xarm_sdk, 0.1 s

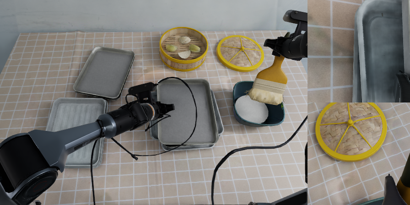R 465 -422 242, 62 -21 -76, -33 -94 0, 29. L 344 -26 79, 50 -32 -81, 0 -93 37, 5. Camera -3 -2 727, 50 -1 -86, -2 -100 0
right.set_servo_cartesian([465.2, -421.5, 241.7, -179.9, -40.7, -19.3])
right.set_gripper_position(249)
left.set_servo_cartesian([344.4, -26.3, 78.8, 155.3, -27.5, 12.0])
left.set_gripper_position(46)

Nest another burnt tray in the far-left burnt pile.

right.set_servo_cartesian([465.2, -421.6, 241.6, -179.9, -40.7, -19.3])
right.set_gripper_position(0)
left.set_servo_cartesian([344.5, -26.8, 105.1, 153.3, -27.0, 13.7])
left.set_gripper_position(0)
